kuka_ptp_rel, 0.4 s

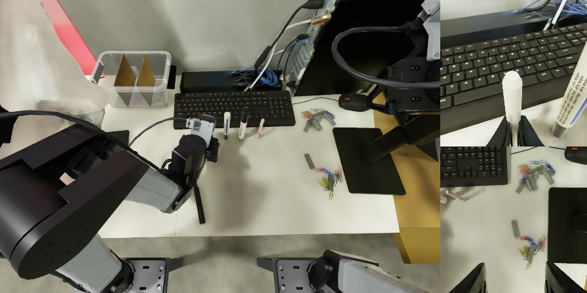R joints -12 77 98 -84 -6 -12, 276 -271 315, 46 1 -89, 2 -100 0, 44. L joints -35 108 27 61 -18 -7, 372 37 66, 91 -25 -34, -26 -96 0, 8. Camera 53 5 572, 47 0 -88, 0 -100 0

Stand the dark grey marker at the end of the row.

R: GRIP(44.3)
L: PTP_REL {A1 0.31, A2 -0.12, A3 -0.27, A4 -0.32, A5 0.61, A6 0.13}
L: GRIP(24.1)
